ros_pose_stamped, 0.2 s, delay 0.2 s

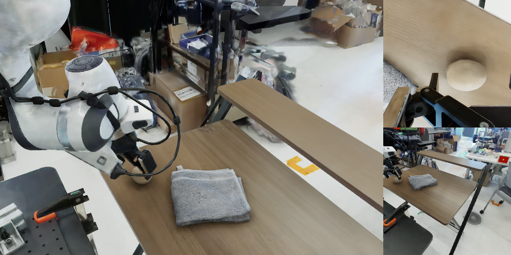R 500 234 39, 25 13 -96, -44 90 1, 88. Camera 288 -429 625, 41 72 -55, 87 -49 0
pose: {position: {x: 0.5005, y: 0.2342, z: 0.0389}, orientation: {x: -0.222, y: 0.965, z: 0.036, w: 0.137}}
gripper: {position: 0.0878}

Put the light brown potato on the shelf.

pose: {position: {x: 0.5080, y: 0.2345, z: 0.0221}, orientation: {x: -0.229, y: 0.963, z: 0.036, w: 0.139}}
